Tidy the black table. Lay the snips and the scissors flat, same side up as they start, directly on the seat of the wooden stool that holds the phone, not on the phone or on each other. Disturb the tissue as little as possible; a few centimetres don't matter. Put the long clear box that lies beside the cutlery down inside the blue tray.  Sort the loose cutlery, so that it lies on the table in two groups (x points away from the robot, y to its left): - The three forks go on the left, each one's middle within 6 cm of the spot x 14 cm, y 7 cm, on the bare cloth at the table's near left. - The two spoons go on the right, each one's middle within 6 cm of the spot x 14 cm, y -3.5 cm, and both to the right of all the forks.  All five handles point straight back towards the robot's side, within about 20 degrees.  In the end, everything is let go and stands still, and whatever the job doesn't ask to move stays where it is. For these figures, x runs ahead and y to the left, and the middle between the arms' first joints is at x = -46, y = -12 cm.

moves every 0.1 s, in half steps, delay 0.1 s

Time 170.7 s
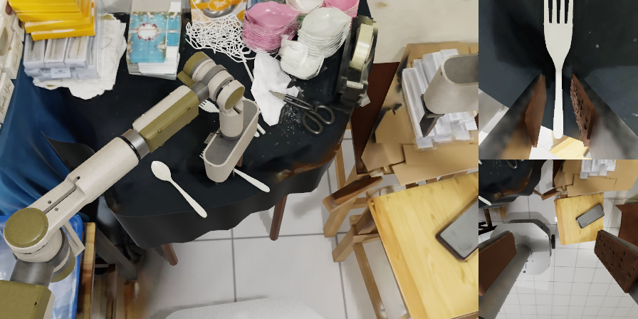C566 R590704356499600500599501512084 L500779368500600500550500587024

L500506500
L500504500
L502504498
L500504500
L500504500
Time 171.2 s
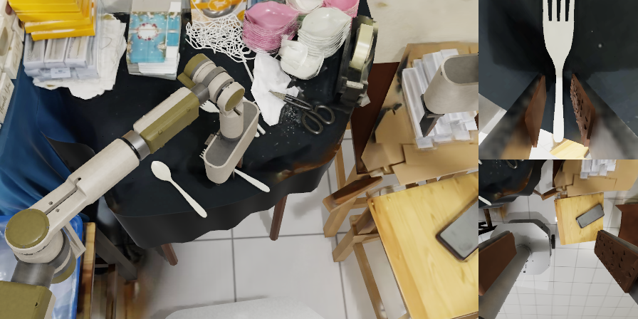C566 R590704356499600500599501512084 L500780368500600500550500587024

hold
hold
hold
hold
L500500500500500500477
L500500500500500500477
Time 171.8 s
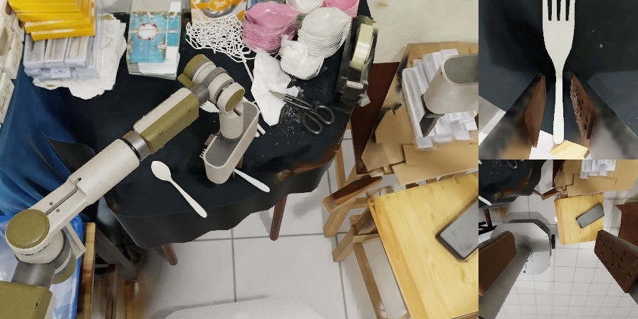C566 R590704356499600500599501512084 L500780368500600500550500587016

L500500500500500500494
L500500500500500500494
L500500500500500500494
L500454500
L500408500
L464408495500516500494
L429426488500532500494
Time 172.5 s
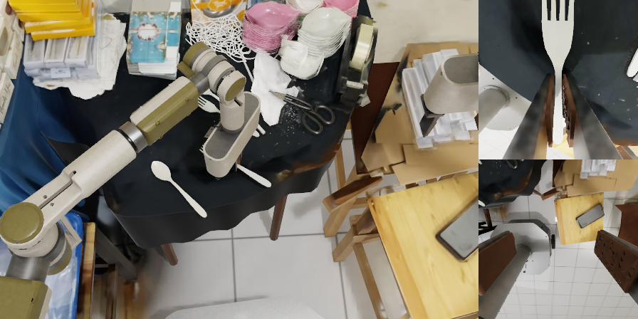C566 R590704356499600500599501512084 L500769367500600500553500585007

L448460495502556500494
L484488502502576500494
L498500500500580500494
L500500500500580500494
L500500500500544500494
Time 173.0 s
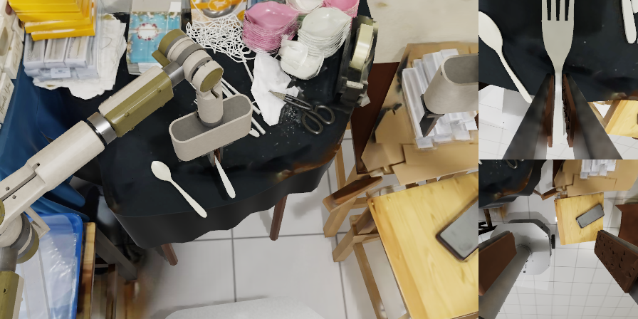C566 R590704356499600500599501512084 L491762366500600500593500537007

L500500500500508500494
hold
hold
L477506509
L417526531500506498494
L346550552500510498494
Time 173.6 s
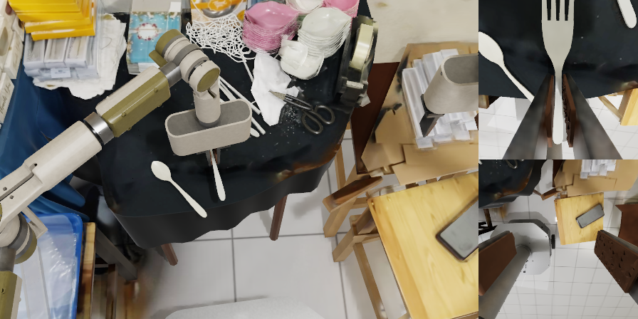C566 R590704356499600500599501512084 L488763367500600500597500524007

L293566553500510500494
L279570537500510502494
L302562517498510502494
L370542503
L444516498
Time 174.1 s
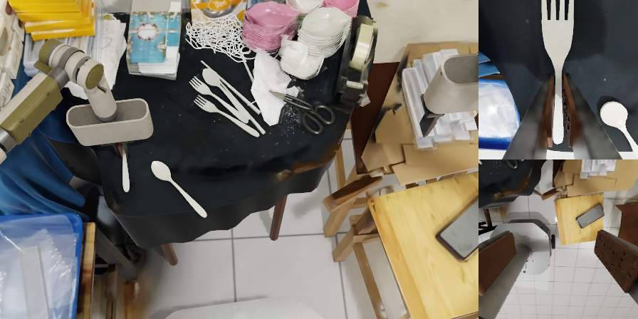C566 R590704356499600500599501512084 L439778377500600500599500514007

L490502499
hold
hold
hold
L500500500500502500524
L500500500500502500524
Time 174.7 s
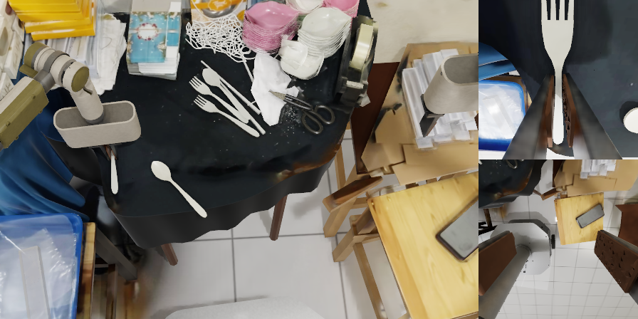C566 R590704356499600500599501512084 L435780377500600500599500514014

L500500500500500500511
hold
hold
hold
L500470500
L500440500
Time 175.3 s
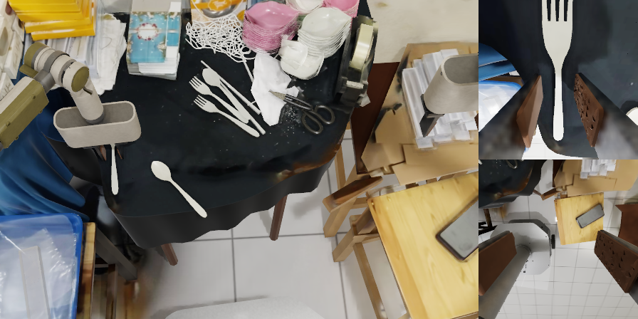C566 R590704356499600500599501512084 L436779376500600500599500513031

L500458502502462500500
L500490502502426500500
L500500500500420500500
L500500500500420500500
L500500500500456500500
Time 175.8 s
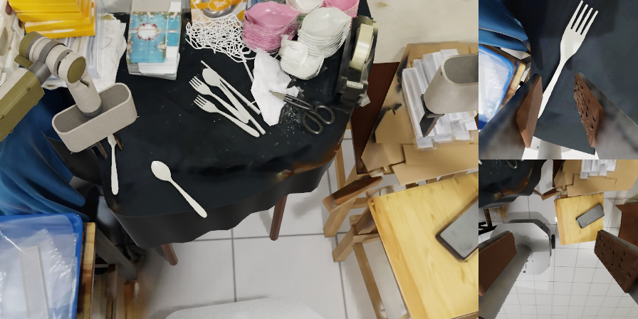C566 R590704356499600500599501512084 L436772377500600500579500561031

L500500500500492500500
hold
hold
L523502491
L579506468
L636508438
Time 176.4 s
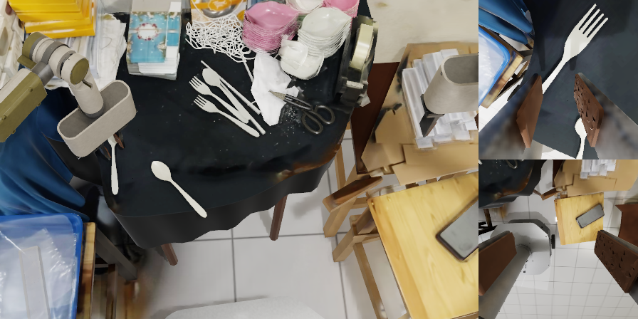C566 R590704356499600500599501512084 L442773374500600500571500571031

L659508417
L645506415
L595504438
L538502473
L507500495
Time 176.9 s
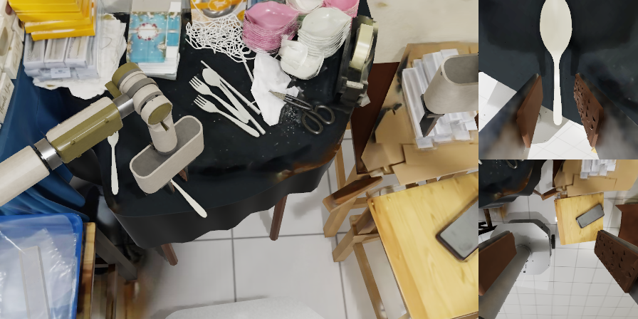C566 R590704356499600500599501512084 L472774358500600500572500570031

hold
hold
hold
L500506500500500500492
L498510502500500500492
L496510501
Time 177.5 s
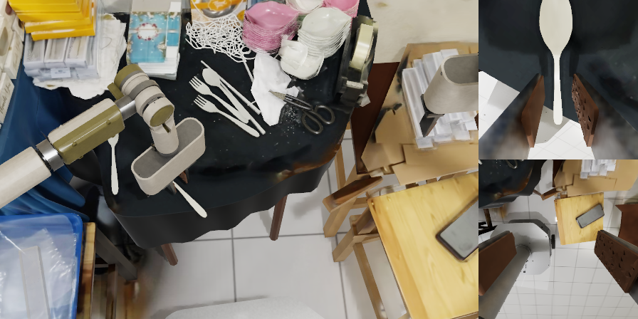C566 R590704356499600500599501512084 L472775357500600500572500570026

L496510499
L498508500
L498506500
L500506500
L500506500
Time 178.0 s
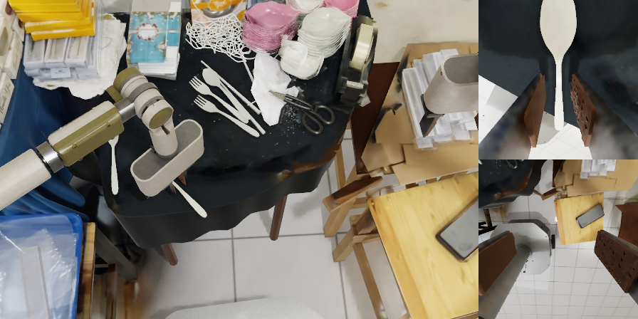C566 R590704356499600500599501512084 L471777358500600500572500570024

L500506500
L500506500
L500506500
L500506500
L500506500
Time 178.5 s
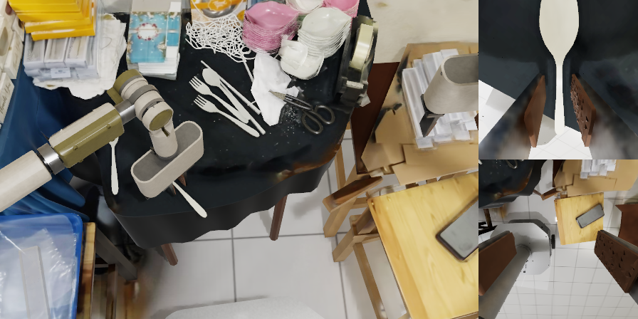C566 R590704356499600500599501512084 L471778358500600500571500570024

L500504500
L500504500
L500504500
L500506500
L500506500
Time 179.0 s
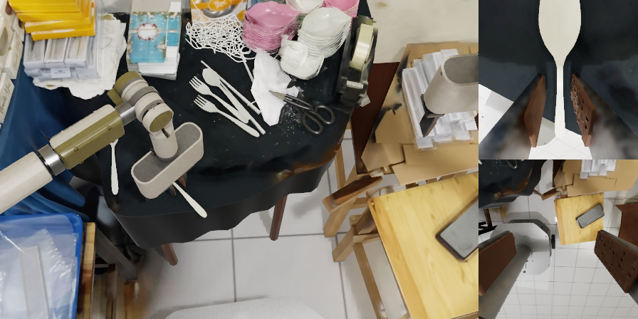C566 R590704356499600500599501512084 L471779358500600500571500570024

L500504500
L500504502
hold
hold
hold
